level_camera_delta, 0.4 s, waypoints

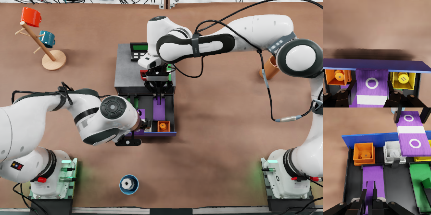R -21 914 399, 0 83 -55, -100 3 3, 13. L -112 890 245, 7 99 10, -100 7 1, 54. Camera 1033, -1 93 36, 100 1 0

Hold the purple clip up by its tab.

R500492501478498503487 L574516506495499498459
